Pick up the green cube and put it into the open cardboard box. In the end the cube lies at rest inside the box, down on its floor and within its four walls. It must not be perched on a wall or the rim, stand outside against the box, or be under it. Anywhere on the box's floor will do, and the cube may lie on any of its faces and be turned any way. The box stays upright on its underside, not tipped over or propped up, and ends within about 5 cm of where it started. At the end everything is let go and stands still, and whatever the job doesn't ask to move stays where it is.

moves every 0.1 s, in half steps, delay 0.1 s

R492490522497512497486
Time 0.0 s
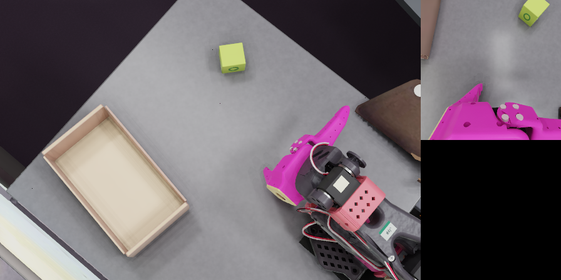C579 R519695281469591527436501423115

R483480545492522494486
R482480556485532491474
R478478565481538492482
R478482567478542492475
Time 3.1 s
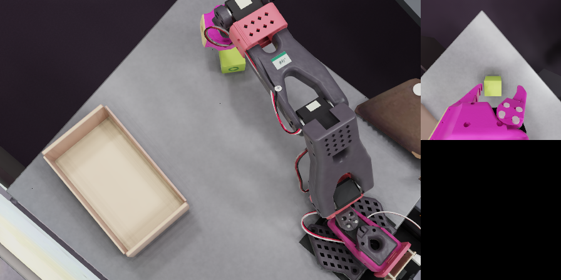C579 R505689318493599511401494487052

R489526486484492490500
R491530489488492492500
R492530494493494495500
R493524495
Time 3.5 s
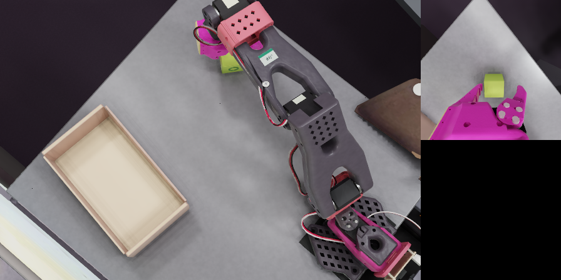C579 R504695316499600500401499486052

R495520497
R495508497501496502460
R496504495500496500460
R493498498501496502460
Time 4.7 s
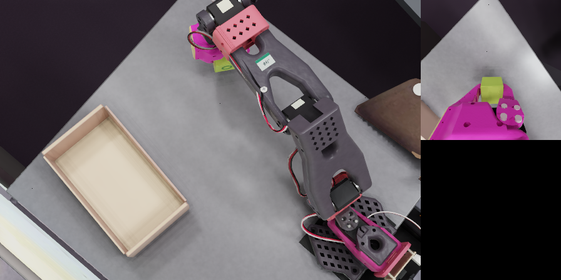C579 R501689313497600503402498480029

R495484491
hold
hold
hold
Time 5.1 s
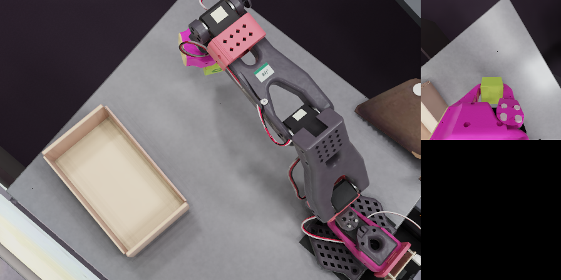C579 R499685311494600506403496475029

hold
R491494479500494500490
R479488458500488500490
R466484443501484502490
R466486440501482502490
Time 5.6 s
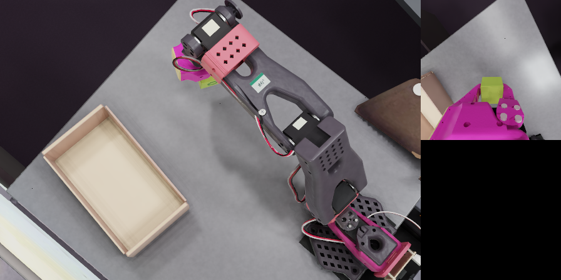C579 R497684305495600504405497469029

R470486444500482500490
R467488444501480502490
R465492441501478504490
R465492438501478504490
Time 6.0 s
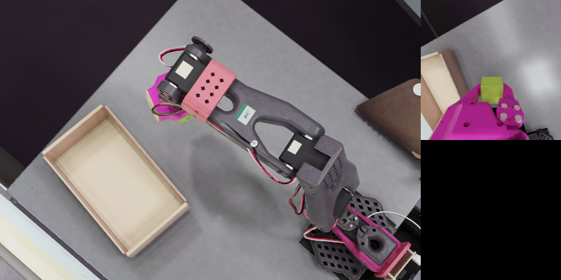C579 R490682293494600504410496456029

R466496437501478504490
R465500435501478504490
R468500439500480503490
R465510441498480501490
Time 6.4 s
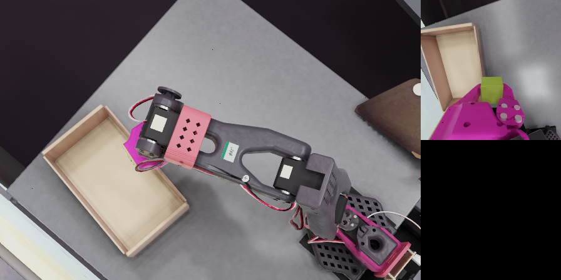C579 R483681280492600503418495442029

R465520441500480500490
R478518461499486498490
R483522470499490498490
R482530471499492498490
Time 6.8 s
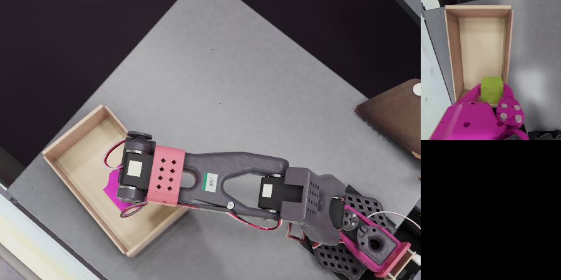C579 R478684271493600501426495433029

R487526477500492497490
R491524489
R494528492500500500490
R498530491
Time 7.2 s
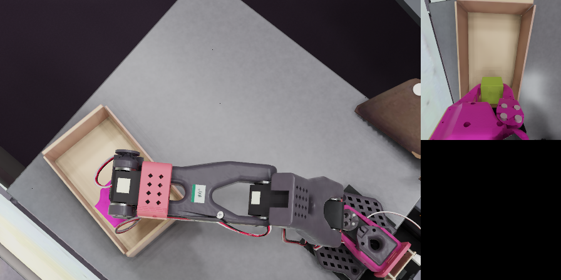C579 R476689267493600501429495430029

R498526494
R499520496
R500518497
R500518497
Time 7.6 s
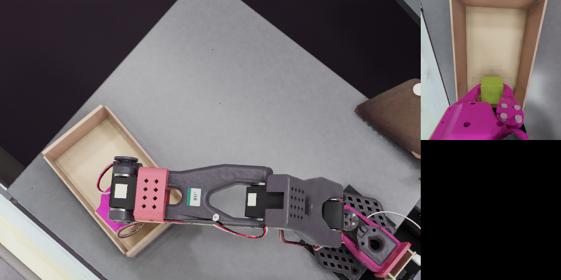C579 R475693267494600501429496430029

R500518497
R500518497
R500514497
R500508497
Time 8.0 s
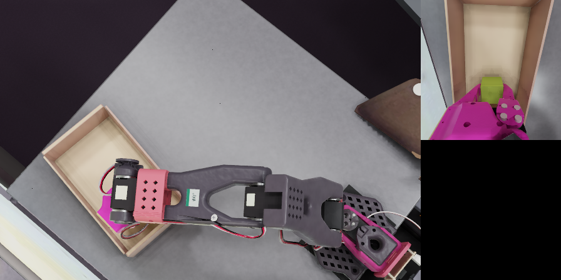C579 R475696267494600501429496430029

R500504497
hold
hold
hold
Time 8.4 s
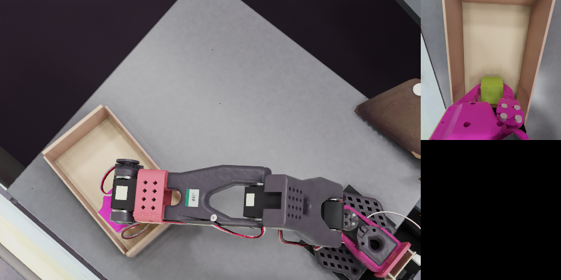C579 R475697267494600501429496430029

hold
hold
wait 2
R499500498500500500514
R499500498500500500513
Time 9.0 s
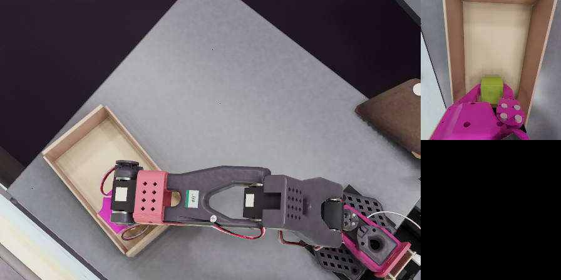C579 R475697266494600501428496430029

R500500500500500500511
hold
hold
hold
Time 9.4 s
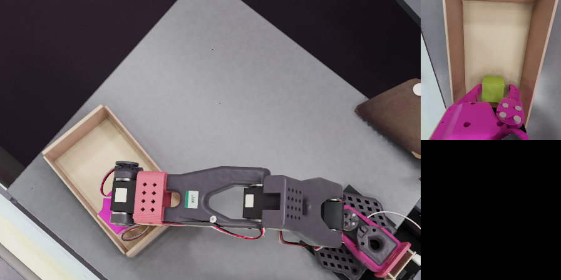C579 R475697266494600501429496430040

hold
R499470498
R496442498
R510422497500500510500
R529416497501500520500
R556410496501500530500
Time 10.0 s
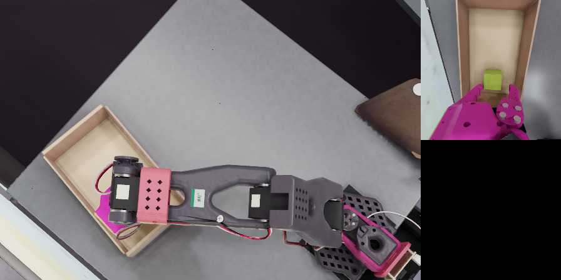C579 R477686266491600501428494430040

R574410496501500533500
R549444496501500523500
R514478499500500510500
R504500499
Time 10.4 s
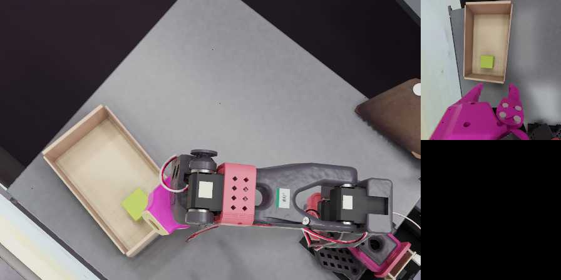C579 R486672265473596502430482430041

hold
hold
hold
hold
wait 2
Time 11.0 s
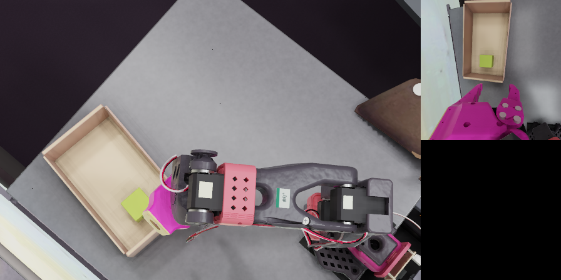C579 R487672265474596502430482431041

hold
hold
hold
hold
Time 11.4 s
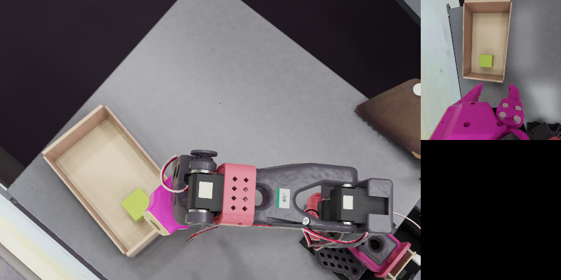C579 R487672265474596502430482430041

hold
hold
hold
hold
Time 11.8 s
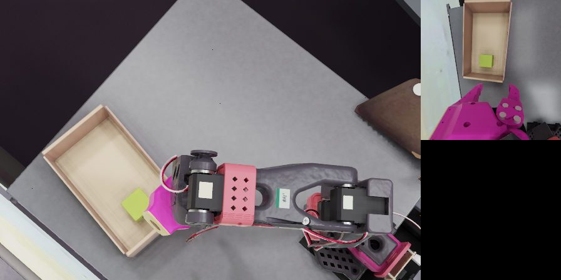C579 R487672265474596502430482430041

done
